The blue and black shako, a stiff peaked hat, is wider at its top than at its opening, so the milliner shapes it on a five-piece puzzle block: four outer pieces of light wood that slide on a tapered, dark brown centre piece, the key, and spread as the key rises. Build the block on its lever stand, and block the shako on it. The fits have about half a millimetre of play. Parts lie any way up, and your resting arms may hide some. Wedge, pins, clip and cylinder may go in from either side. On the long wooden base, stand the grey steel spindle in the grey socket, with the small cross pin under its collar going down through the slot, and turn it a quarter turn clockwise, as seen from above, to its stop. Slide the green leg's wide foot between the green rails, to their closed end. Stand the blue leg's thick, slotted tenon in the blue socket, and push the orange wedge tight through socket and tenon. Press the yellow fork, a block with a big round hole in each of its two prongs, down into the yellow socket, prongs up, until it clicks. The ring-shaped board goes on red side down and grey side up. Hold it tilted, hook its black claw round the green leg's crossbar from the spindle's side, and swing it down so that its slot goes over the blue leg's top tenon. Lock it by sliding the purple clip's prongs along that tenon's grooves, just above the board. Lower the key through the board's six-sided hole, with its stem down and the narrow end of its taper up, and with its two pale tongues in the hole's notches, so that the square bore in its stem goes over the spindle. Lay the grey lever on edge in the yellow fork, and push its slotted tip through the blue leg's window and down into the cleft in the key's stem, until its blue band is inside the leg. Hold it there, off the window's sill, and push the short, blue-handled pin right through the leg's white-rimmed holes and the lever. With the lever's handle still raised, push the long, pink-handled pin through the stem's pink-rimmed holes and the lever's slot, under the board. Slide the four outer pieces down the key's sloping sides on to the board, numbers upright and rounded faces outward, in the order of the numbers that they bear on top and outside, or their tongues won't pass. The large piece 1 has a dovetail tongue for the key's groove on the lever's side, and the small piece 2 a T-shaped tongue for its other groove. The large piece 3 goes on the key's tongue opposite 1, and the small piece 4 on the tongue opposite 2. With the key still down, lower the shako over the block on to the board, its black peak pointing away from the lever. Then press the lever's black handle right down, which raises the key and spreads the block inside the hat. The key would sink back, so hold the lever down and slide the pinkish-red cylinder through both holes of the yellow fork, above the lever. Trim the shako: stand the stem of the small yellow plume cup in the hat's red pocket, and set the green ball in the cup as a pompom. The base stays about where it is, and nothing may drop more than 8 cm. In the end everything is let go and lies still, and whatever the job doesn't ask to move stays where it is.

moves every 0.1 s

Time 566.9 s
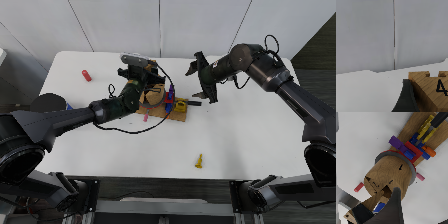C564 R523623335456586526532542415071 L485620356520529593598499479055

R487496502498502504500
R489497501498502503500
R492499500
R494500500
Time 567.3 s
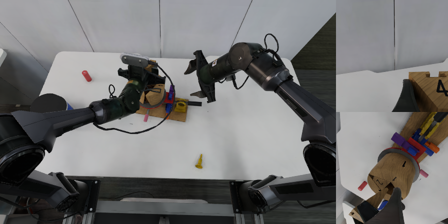C564 R521622335454585526529542414071 L485620356520529593598499479055

R494501500
R494501500
R494501500
R496500500
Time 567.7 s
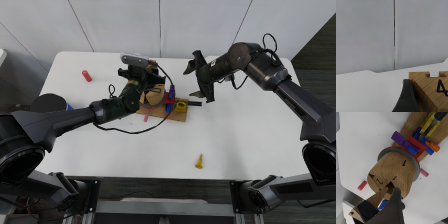C564 R520622335454585526529541414071 L485620356520529593598499479055

R498500500
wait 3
L501502499501500500490
L501503499503501500490
L501504498504501500490
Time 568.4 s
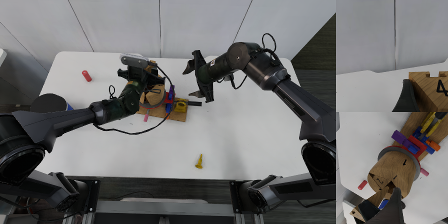C564 R520622335454585526528541414071 L484621356520528594598500479055

L503505498504502501490
L503506497503502501490
L503507497
L503505497
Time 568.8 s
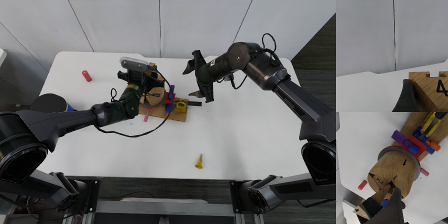C564 R520622335454585526528541414071 L484623355521526594598501478055

L503503498
L504501499
L504500499
L504500499
L504500499
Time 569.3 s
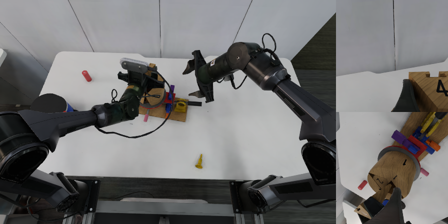C564 R520622335454585526528541414071 L484623355521526594598501478055

L503500500
hold
hold
hold
